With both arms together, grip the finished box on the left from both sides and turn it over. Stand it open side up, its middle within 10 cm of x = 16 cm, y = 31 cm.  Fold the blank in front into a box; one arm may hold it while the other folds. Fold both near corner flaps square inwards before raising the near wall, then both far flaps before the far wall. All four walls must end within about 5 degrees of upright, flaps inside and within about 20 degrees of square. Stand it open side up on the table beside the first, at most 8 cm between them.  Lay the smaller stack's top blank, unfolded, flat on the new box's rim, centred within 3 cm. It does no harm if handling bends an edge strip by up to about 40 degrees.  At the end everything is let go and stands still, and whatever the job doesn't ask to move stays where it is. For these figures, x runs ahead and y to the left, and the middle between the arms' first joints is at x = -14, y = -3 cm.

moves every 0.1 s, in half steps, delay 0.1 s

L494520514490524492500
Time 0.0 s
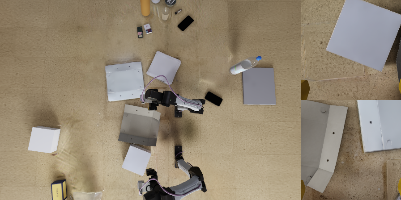C586 R499741267454589499497500600094 L498743130455589499497499600095

L485540530478546486500
L481558542470566479500
L477568541465574475500
L477564535463576477500
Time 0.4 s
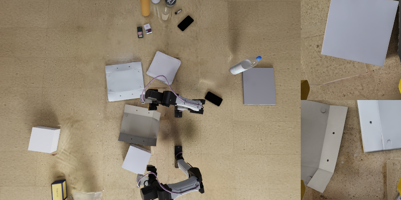C586 R499741267454589499497500600094 L495750136463593501524508597095

L477562535460578479500
L477560535460580479500
L477562535461580477500
L477562535461580477500
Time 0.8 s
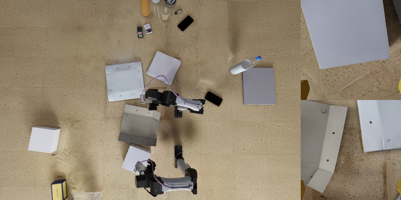C586 R499741267454589499497500600094 L491760144474596497561519577095

L479564534461580475500
L481564534461580475500
L481562532461580475500
L483562532461580475500
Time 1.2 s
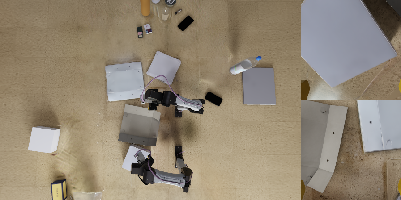C586 R499741267454589499497500600094 L488770151482598488588521542095

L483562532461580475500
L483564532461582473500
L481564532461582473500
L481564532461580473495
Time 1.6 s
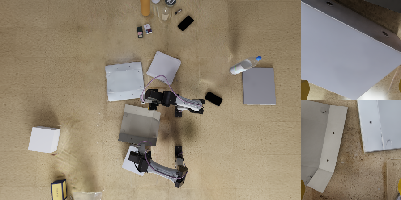C586 R499741267454589499497500600094 L484780158486596476599514500095

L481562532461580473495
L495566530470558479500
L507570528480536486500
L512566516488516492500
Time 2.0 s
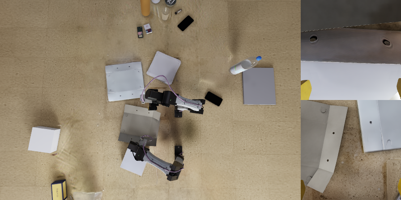C586 R499741267454589499497500600094 L482790165485593468595503468090

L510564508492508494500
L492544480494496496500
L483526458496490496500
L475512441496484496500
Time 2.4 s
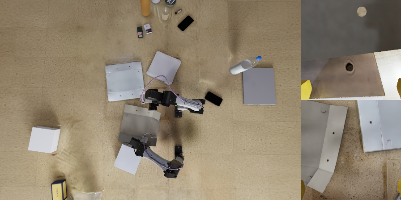C586 R499741267454589499497500600094 L481797165486593466594502466090

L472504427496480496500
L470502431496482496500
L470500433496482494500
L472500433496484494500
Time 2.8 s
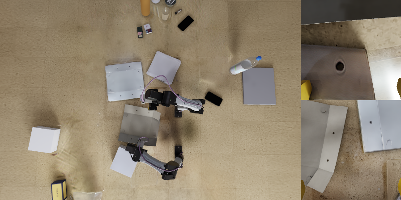C586 R499741267454589499497500600094 L475798155489593465597503478090

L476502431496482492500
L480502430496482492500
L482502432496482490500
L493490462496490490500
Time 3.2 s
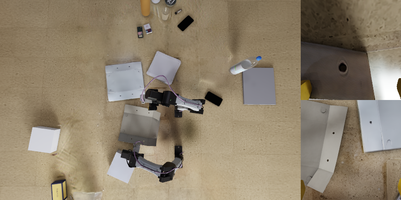C586 R499741267454589499497500600094 L469798144492593464599505489090

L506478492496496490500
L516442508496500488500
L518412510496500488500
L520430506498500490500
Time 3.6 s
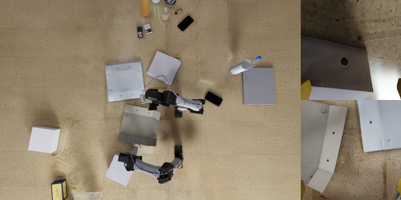C586 R499741267454589499497500600094 L466790144491593464599506491090

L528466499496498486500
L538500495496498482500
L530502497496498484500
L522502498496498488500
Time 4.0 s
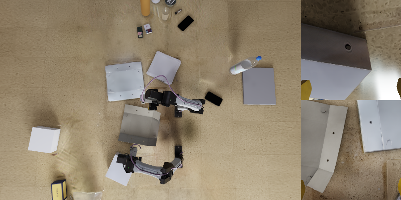C586 R499741267454589499497500600094 L467785144493593464599504491090

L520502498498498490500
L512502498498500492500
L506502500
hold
